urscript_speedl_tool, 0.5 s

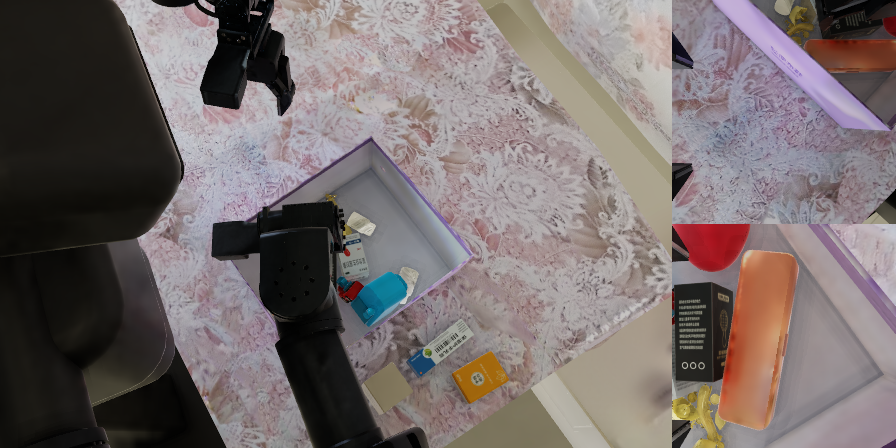R -24 893 250, 10 99 2, -1 -2 100, 106. L -117 774 470, -4 98 -17, -98 0 21, 70. Camera 955, 0 94 34, 100 0 0

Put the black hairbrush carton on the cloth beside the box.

speedl(in_tool([-0.002, -0.001, 0.063, 0.00, 0.00, 0.00]), a=5) # right
rq_move(98) # right
speedl(in_tool([0.000, 0.000, 0.000, 0.00, 0.00, 0.00]), a=5) # left
rq_move(87) # left
